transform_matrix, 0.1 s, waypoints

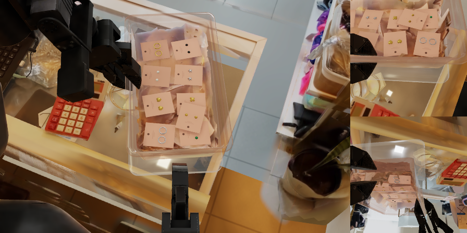R 201 -194 113, 88 1 -47, 47 1 88, 20. L 392 -95 110, 3 -37 -93, -9 92 -37, 12. Camera 18 -186 731, 43 0 -90, 3 -100 1
right matrix: -0.014 0.467 0.884 0.201 1.000 0.010 0.010 -0.194 -0.004 0.884 -0.468 0.113; gripper: 0.020
left matrix: -0.996 -0.086 0.033 0.392 -0.092 0.925 -0.369 -0.095 0.001 -0.370 -0.929 0.110; gripper: 0.012

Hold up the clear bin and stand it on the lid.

right matrix: -0.015 0.468 0.884 0.201 1.000 0.009 0.013 -0.194 -0.002 0.884 -0.468 0.113; gripper: 0.019
left matrix: -0.997 -0.077 0.022 0.390 -0.079 0.926 -0.369 -0.096 0.008 -0.370 -0.929 0.093; gripper: 0.000
